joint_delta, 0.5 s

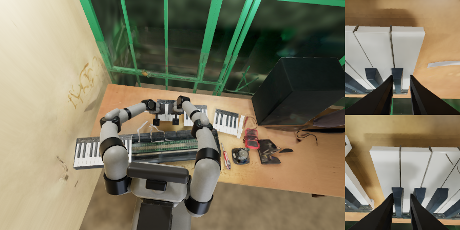R joints -54 -4 -67 -34 -83 -41 -30, 541 -19 41, 25 2 -97, -8 100 0, 22. L joints -51 22 -71 -64 -74 -26 -40, 536 106 41, 38 4 -93, -8 100 1, 22. Camera -112 -42 1230, 47 3 -88, 11 -99 2

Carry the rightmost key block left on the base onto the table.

R499502499501501505496504 L500502500496500497505503
